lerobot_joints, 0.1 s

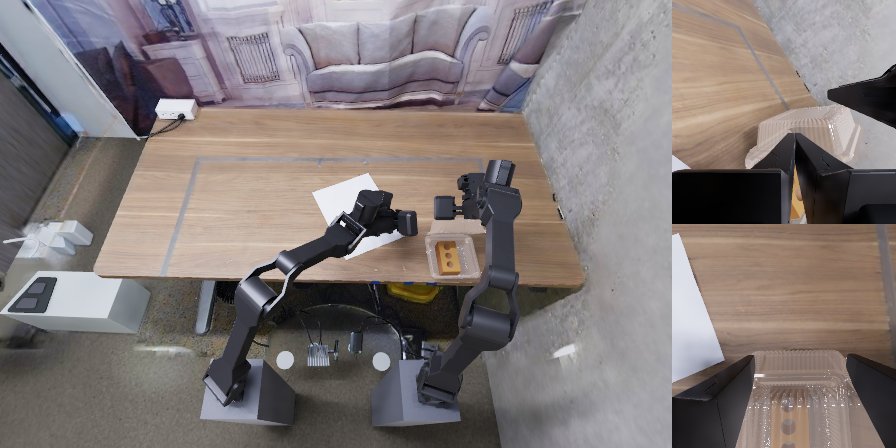R joints -17 100 89 -48 -10 -15, 430 -351 184, 54 2 -84, 2 -100 -1, 60. L joints -43 124 90 14 22 -40, 413 -215 168, 39 -86 -32, -52 -49 70, 0. Camera -97 -13 977, 51 0 -86, 1 -100 0
{"right_j1.pos": -17.1, "right_j2.pos": 100.4, "right_j3.pos": 89.4, "right_j4.pos": -48.2, "right_j5.pos": -10.2, "right_j6.pos": -15.2, "right_grip.pos": 70, "left_j1.pos": -42.6, "left_j2.pos": 124.0, "left_j3.pos": 89.7, "left_j4.pos": 14.3, "left_j5.pos": 21.7, "left_j6.pos": -39.8, "left_grip.pos": 0}

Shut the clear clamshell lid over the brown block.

{"right_j1.pos": -17.6, "right_j2.pos": 98.6, "right_j3.pos": 85.4, "right_j4.pos": -45.0, "right_j5.pos": -10.6, "right_j6.pos": -15.7, "right_grip.pos": 70, "left_j1.pos": -42.6, "left_j2.pos": 124.0, "left_j3.pos": 89.7, "left_j4.pos": 14.3, "left_j5.pos": 21.7, "left_j6.pos": -39.8, "left_grip.pos": 0}
